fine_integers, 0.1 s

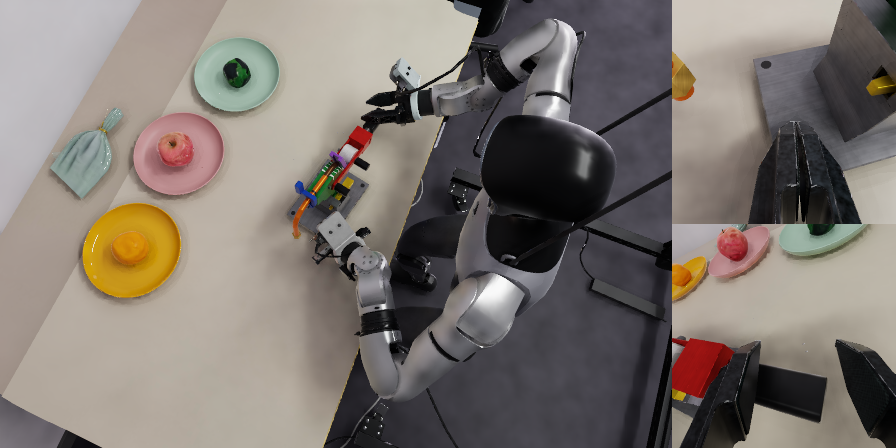R 300 -194 89, 88 30 -37, 14 -90 -40, 50. L 293 53 23, 75 -36 -55, -43 -90 1, 0. Camera 153 304 972, 12 -27 -96, -91 -40 0
29972,-19429,8882,-22893,1377,-14465,5049,29275,5332,2281,25269,-5575,13613,0

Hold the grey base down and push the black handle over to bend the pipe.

28694,-19675,5628,-23756,1883,-13292,5008,28257,5925,645,25843,-5788,12889,0
